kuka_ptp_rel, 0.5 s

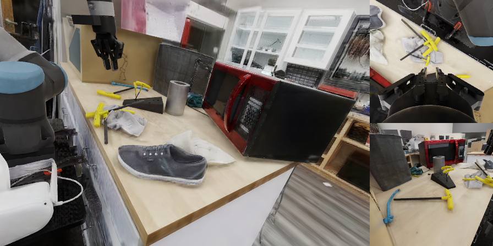R joints -207 -140 134 -95 -85 126, 258 43 199, 22 -1 -97, -45 89 -11, 27. Camera 35 -660 307, 63 68 -37, 77 -60 22

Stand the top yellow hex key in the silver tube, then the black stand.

PTP_REL {A1 48.34, A2 18.60, A3 10.04, A4 -14.40, A5 -42.95, A6 45.82}
GRIP(60.3)
